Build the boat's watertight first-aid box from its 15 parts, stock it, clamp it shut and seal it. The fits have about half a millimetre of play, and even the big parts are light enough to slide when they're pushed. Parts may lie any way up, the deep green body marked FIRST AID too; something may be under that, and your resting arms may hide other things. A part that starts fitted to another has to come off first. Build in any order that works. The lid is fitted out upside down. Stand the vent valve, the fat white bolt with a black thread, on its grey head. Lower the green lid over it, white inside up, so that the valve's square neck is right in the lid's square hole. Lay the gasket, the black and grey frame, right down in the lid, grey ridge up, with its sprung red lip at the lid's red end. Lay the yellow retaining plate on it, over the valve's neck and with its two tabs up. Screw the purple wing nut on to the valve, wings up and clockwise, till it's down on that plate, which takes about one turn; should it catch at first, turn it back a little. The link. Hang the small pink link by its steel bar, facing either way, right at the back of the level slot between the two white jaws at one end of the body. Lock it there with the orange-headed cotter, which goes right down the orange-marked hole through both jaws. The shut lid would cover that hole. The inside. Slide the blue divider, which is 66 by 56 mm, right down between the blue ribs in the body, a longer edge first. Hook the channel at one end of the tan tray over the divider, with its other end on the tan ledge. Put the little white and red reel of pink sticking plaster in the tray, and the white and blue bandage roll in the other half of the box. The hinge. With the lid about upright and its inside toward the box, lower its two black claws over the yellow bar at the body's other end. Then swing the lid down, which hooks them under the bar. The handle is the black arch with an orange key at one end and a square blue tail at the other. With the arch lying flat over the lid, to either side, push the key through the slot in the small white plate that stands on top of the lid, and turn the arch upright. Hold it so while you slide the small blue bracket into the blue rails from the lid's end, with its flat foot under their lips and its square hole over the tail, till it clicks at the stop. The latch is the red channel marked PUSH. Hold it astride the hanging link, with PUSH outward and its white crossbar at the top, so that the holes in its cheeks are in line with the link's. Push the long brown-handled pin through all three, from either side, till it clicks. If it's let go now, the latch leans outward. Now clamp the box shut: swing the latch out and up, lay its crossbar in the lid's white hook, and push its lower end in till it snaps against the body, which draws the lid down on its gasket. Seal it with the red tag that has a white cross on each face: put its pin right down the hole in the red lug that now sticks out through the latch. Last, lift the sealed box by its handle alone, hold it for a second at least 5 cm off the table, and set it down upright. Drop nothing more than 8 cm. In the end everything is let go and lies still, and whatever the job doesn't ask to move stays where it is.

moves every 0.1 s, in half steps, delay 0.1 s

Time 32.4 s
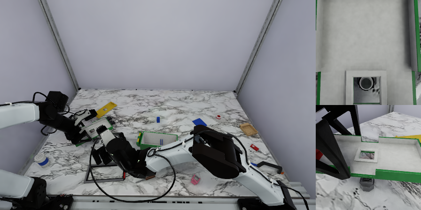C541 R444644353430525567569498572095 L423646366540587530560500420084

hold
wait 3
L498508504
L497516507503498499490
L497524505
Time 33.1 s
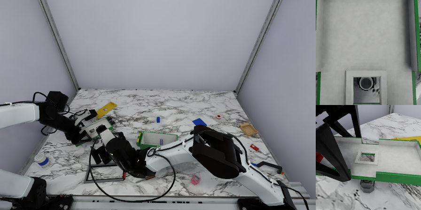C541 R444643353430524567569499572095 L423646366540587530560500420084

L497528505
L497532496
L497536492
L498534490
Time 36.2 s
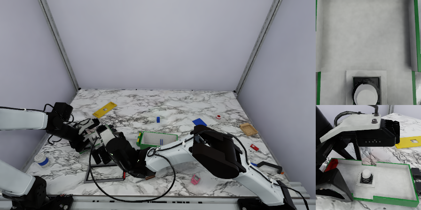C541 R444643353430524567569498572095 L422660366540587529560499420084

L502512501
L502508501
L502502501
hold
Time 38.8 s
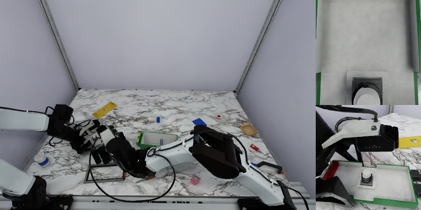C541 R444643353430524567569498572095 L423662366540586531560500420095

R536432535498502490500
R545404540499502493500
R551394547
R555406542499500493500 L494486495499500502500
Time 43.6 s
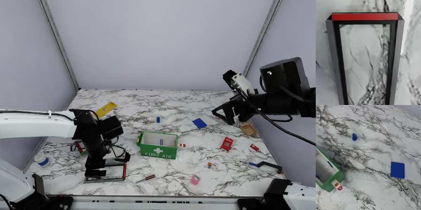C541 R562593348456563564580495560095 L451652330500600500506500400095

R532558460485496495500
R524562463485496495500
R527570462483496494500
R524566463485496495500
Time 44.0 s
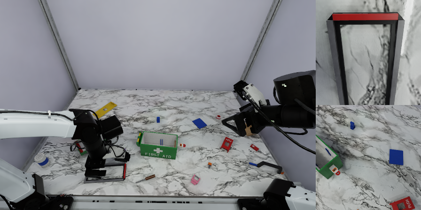C541 R567597343456564564580496559095 L451652330500600500506500400095

R517550473487496496500
R510546478488496497500
R506542483488496497500
R506542483488496497500
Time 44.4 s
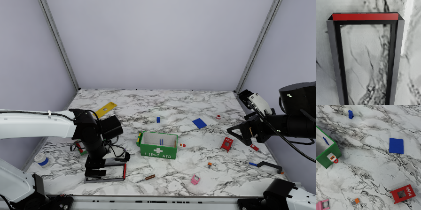C541 R571602339457566562581497559095 L451652330500600500506500400095

R505538485490496497500
R504536487491496496500
R502536486491496496500
R502536487491496496500
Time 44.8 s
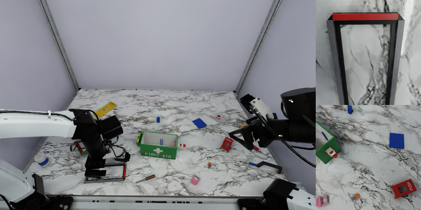C541 R573605337458567562581498558095 L451652330500600500506500400095

R501534489491496496500
R499530493492496498500
R498524495492496498500
R495522496492496498500
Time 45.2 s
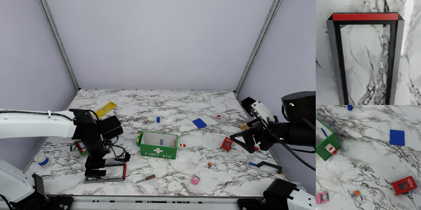C541 R574606336458567561581498558095 L451652330500600500506500400095

R495522497493494497500
R493522497493494497500
R493522497493494497500
R495518497493496497500
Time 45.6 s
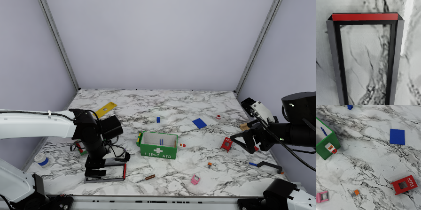C541 R574607335458567561581498558095 L451652330500600500506500400095

R496512500495496497500
R497508501
R497506501
hold
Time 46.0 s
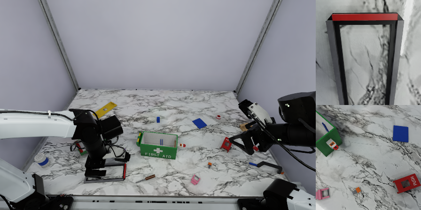C541 R573609335458569558580498560095 L451652330501600500506500400095

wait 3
L500516504502498501500
L503532508
L501532507
L498540504
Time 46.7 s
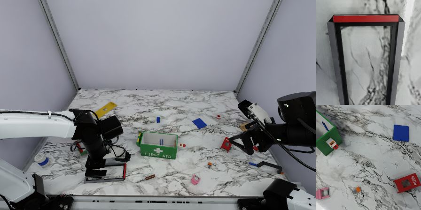C541 R573609335458570558580498560095 L452653330501600500506500400095

L497544501
L496538500
L496538500
L497534501
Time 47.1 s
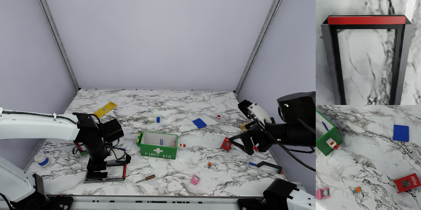C541 R573609335458570558580498560095 L452657330501600500506500400095

L498536499
L495536497
L493534497
L493534497
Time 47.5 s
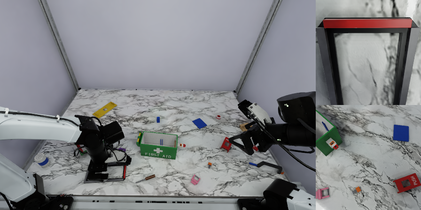C541 R573609335458570558580498560095 L452660330501600500506500400095

L493532497
L493528497
L495522497
L495516497
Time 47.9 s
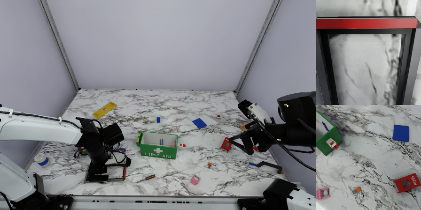C541 R573609335458570558580498560095 L451662330502600500506500400095

L493516497497500505500
L493516497497500505500
L494516495497500505500
L493512497
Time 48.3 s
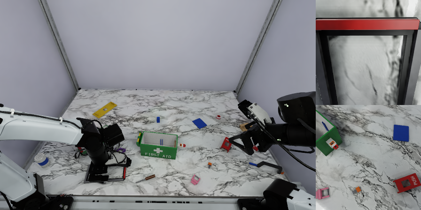C541 R573609335458570558580498560095 L451663330501600500506500400095

L495508497
L496504498
hold
hold
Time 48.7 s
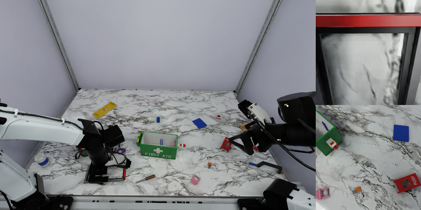C541 R573609335458570558580498560095 L451664330500600499506499400095

hold
L500500500
L499500502
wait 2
L501498503502500501460
L502498501502500501460
L502498501500500500460
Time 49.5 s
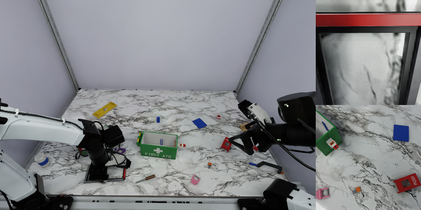C541 R573609335458570558580498560095 L450664330499600499506499400079

L502498501500500500460
L502498501500500500460
L502498501500500500460
hold
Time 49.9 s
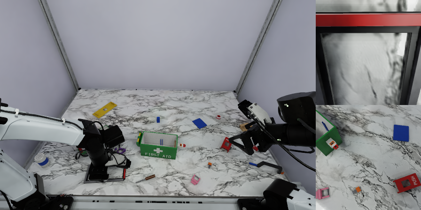C541 R573609335458570558580498560095 L451664330499600500506500400077

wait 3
L504498502
L504498502
L504498502
hold
hold
L502478501
L500458500
L503444499500512500490
L501436494500526500490
L501442489499540502490
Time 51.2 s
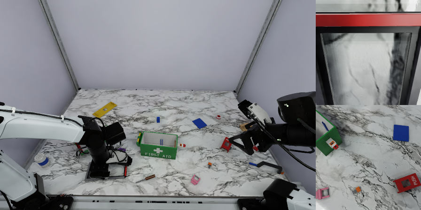C541 R573609335458570558580498560095 L452660331500600500505500400077

L497452488499550502490
L498466486498556504490
L498474486498558504490
L502478487499558502490
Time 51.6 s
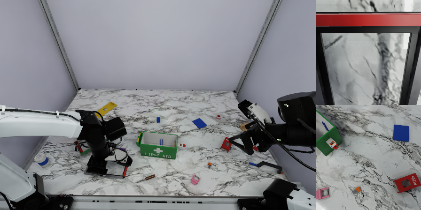C541 R573609335458570558580498560095 L454654331499600500485500401077

L504482491500560500490
L506488492500560500490
L508490493500560500490
L512494494502560501490
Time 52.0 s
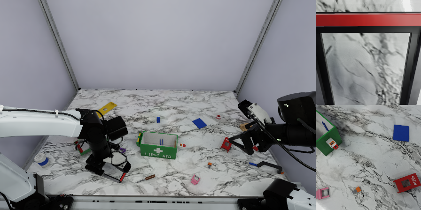C541 R573609335458570558580498560095 L456652330499600500457500410077

L512498494502560501490
L509506495501560503490
L509510495499560502490
L512516497500560500490
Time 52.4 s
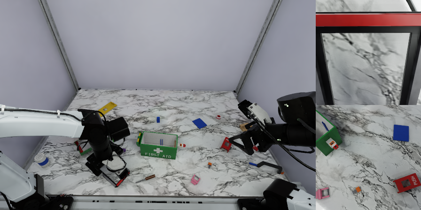C541 R573609335458570558580498560095 L458652329498600501437500422077

L514522498501560498490
L520530501502554496490
L518538500503546495490
L512538499502534496490
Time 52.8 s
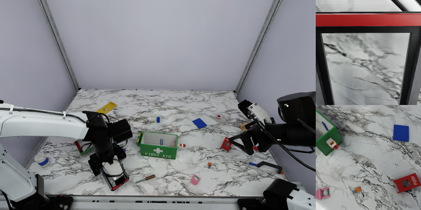C541 R573609335458570558580498560095 L460655329499600501420500440077

L503538495501522498490
L498534495500514500490
L495534493500508500490
L493532492
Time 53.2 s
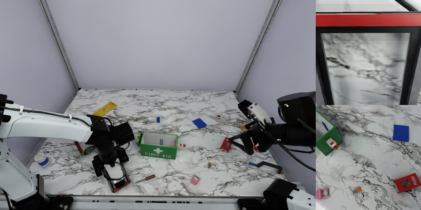C541 R573609335458570558580498560095 L462659329500600502415502448077

L489530490496504503490
L487528489496504503490
L486528489496504505490
L484522488496504503490
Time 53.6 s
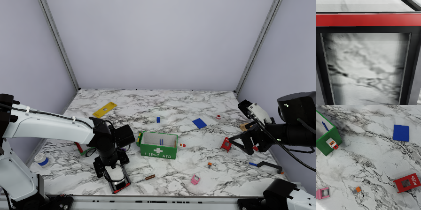C541 R573609335458570558580498560095 L462662329500600502414502448077

L486516489
L487512489
L487510489
L487510489
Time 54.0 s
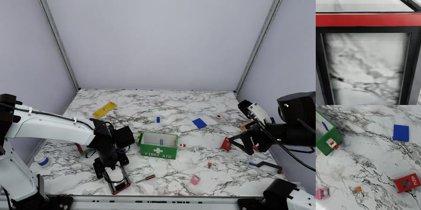C541 R573609335458570558580498560095 L462663329500600502414501448077

L488510488
L489508490
L495504493
L493504492
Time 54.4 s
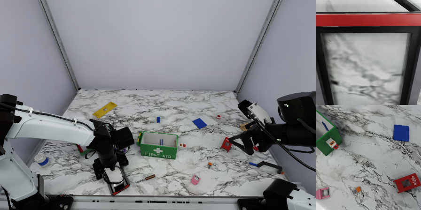C541 R573609335458570558580498560095 L461664328500600502414501449077

L494502495
L494502495
L495502496
L495502496
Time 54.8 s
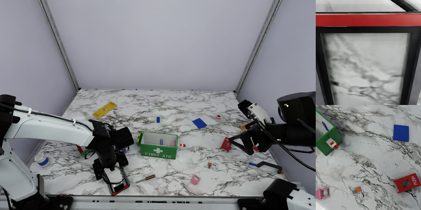C541 R573609335458570558580498560095 L461664328501600502414502450077

L495502497
L496502498
L495502497
L495502497
L496502498
L496502498
L496502498
L496502498
L498502499
L500500500500500500490
L500500500500500500515
L500500500500500500515
L500500500500500500514
L500500500
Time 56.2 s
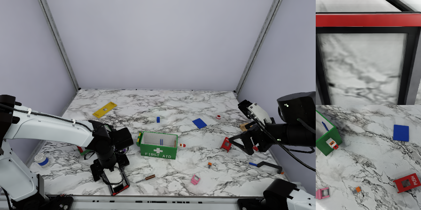C541 R573609335458570558580498560095 L461664328500600502414501450090

hold
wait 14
L500478500499500502500
L499456502
L500448500499486502500
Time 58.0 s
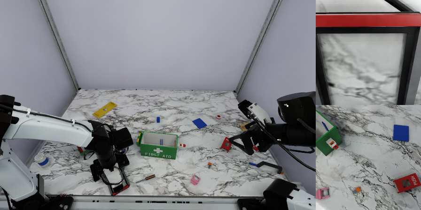C541 R573609335458570558580498560095 L460664327500600501413500450090

L512440508502472496500
L521438512505458494505
L523444513506446492505
L521448512506440492500
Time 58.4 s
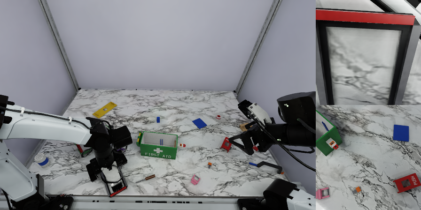C541 R573609335458570558580498560095 L458660326496600499419496442093

L521452512506438492500
L522452515506436492500
L524452516507436490500
L524454516507434490500
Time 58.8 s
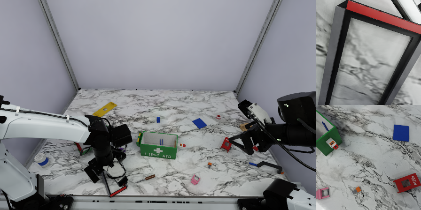C541 R573609335458570558580498560095 L457658326495600498436495423095

L524454516507434490500
L525454517507434490500
L525456517508434488500
L525458517508434488500
